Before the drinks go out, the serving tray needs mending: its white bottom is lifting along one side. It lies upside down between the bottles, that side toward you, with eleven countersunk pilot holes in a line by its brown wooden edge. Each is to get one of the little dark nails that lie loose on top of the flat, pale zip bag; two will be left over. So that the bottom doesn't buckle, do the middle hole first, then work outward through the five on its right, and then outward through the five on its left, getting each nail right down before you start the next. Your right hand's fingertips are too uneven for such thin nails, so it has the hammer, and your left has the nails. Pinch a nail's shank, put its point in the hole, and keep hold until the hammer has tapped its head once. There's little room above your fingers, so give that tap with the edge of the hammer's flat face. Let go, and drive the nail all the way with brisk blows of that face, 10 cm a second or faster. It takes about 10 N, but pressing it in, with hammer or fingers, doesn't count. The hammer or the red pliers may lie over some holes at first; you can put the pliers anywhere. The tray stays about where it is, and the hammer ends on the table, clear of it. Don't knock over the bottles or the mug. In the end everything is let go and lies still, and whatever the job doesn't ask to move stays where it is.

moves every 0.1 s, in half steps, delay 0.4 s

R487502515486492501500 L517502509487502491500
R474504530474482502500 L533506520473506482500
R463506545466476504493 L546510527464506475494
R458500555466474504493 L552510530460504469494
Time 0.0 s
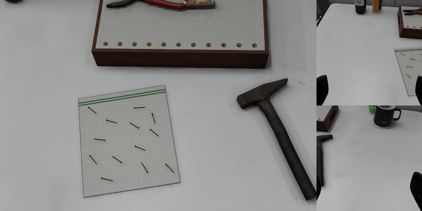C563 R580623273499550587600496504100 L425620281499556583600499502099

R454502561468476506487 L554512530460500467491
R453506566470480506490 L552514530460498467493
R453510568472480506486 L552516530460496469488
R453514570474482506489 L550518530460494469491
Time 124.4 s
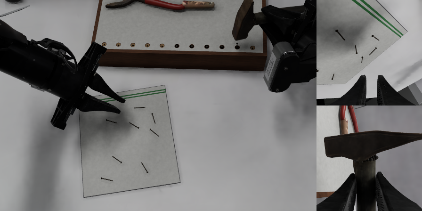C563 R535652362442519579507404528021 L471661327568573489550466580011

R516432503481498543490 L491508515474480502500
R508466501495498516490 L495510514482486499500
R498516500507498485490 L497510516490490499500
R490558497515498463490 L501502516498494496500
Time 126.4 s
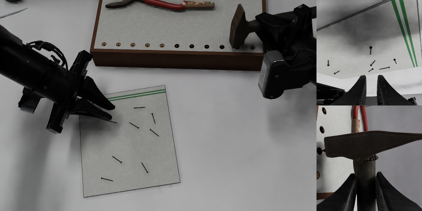C563 R534652362443521579506405529021 L467666327568571481531495595012

R502480506
R500482506
R500486504
R498490502
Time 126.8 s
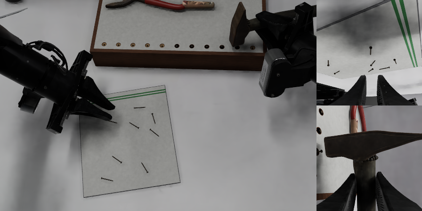C563 R534652362442520579506405529021 L467666327568571481531495595012

R500496500
hold
hold
hold
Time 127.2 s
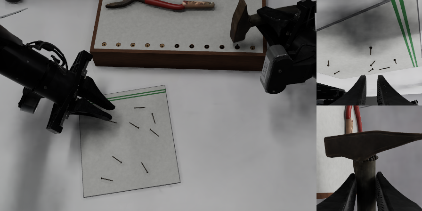C563 R535650362442519579507404528021 L467666327568571481531495595012

hold
hold
hold
R506482498495500516490 L500506500498500502500
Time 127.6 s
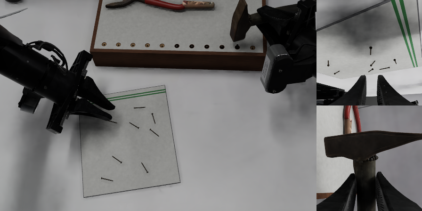C563 R535649362442518579507404527021 L467666327568571481531495595012

R512466495490500531490 L500514500496500502500
R506498494495500512490 L500518500494502500500
R495542492503500484490 L498522500494502500500
R489580489509500459490 L498520498494502500500
R485604485511502451490 L498518496494502502500
R493554488501500480490 L498516496
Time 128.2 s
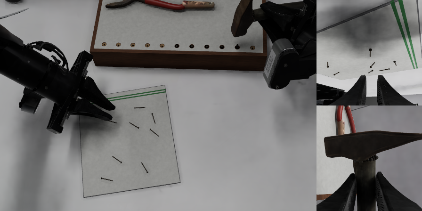C563 R536645363440514579518406529021 L467668327568570480531497595012

R504494494491500513490 L498516498
R510462495480500533490 L498516496
R514438499479500544490 L498516498
R506486496489500515490 L498514498
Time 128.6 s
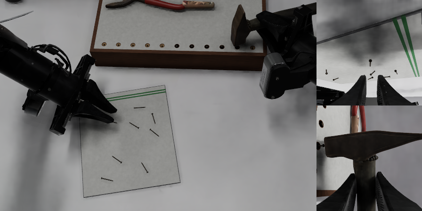C563 R535653363443518580501403522021 L467671327568570478531499595012

R496544494499500482490 L498514500
R489586491507500457490 L498514502
R485604487508502449490 L498514502
R493552490499502480490 L498510502
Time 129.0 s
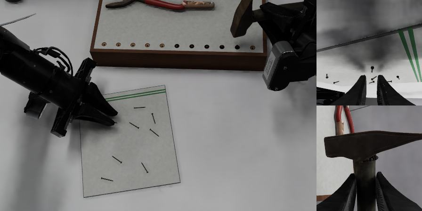C563 R536645363440512579518406529021 L467673327568569476531502595012

R504496496489500511490 L498508504
R512464497480500533490 L500506502
R516440499479500544490 L500506504
R506486498491500515490 L498506504
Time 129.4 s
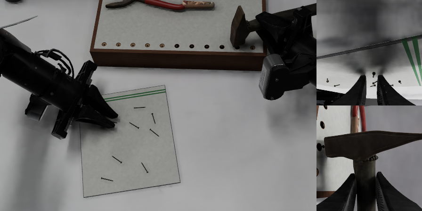C563 R534654362443518580499402521021 L467674327568569476532502595012

R496540494501500482490 L498506504
R489582491509500457490 L498506504
R485602487510500449490 L498504502
R493550490501500480490 L498504502
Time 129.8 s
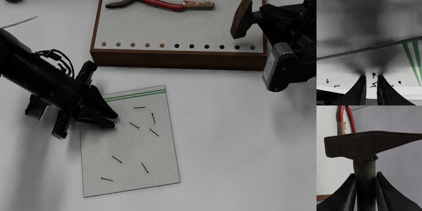C563 R536646363441513579518406529021 L467674327568569476532502595012

R504494496491500513490 L498504502
R512464497480500533490 L498504502
R514438499479500544490
R506484498489500513490
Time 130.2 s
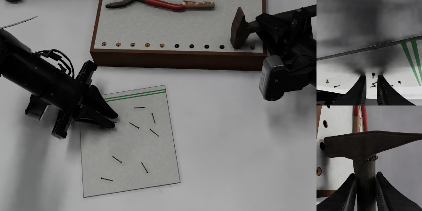C563 R534654362443517580499402521021 L467674327568569476532501595012

R494540494499500482490
R489584491507500459490
R487598487507500453490
R489582487503502464490
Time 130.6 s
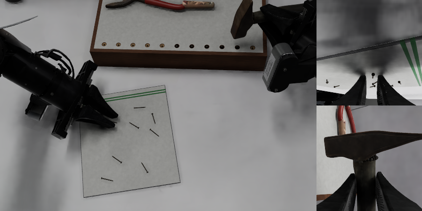C563 R535647363441513579517405528021 L467674327568569476532501595012

R495536492497502484490
R500516494492500497490
R504510496486500503490
R504502498486500505490
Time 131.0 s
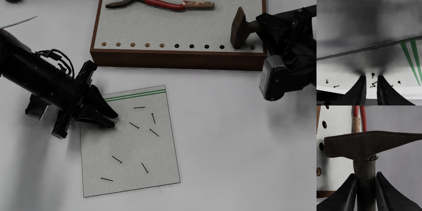C563 R534654362442517580502402522021 L467674327568569476532501595012

R504496498488500505490
R504492500492500505490
R504490502494500504490
R502492502494500504490
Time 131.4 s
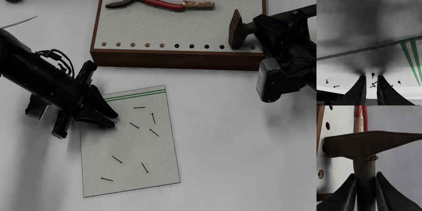C563 R534654362443518580501403523021 L467674327568569476532501595012

R502492504494500504490
R502494502494500504490
hold
hold
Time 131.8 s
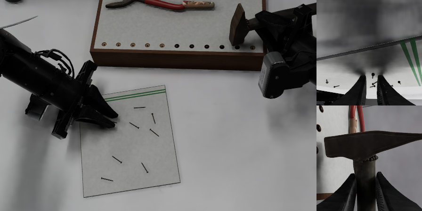C563 R534652362442517579505403525021 L467674327568569476532501595012

R502506500
R502506502
R502506502
hold
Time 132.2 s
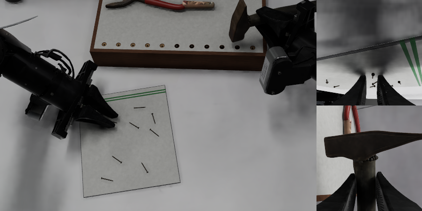C563 R534650362441516579508404526021 L467674327568569476532501595012

hold
hold
hold
L498502500500500500488
